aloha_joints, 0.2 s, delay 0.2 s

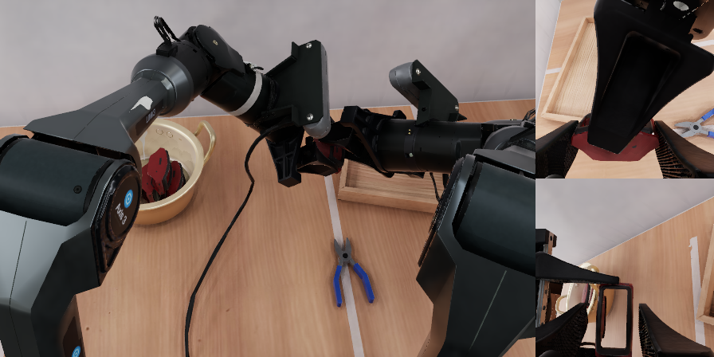R joints -34 98 -52 71 63 -61, 363 -140 140, 55 67 -51, 8 -65 -76, 45. L joints -23 109 -80 -49 55 102, 362 -122 133, 7 -69 -72, -99 6 -14, 62. Camera -133 -22 713, 61 -3 -79, -5 -100 0
[-0.395, 1.909, -1.401, -0.855, 0.963, 1.773, 0.62, -0.588, 1.712, -0.905, 1.234, 1.102, -1.059, 0.45]

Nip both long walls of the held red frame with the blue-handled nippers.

[-0.395, 1.909, -1.401, -0.855, 0.963, 1.773, 0.55, -0.726, 1.589, -0.914, 0.970, 1.175, -0.986, 0.46]
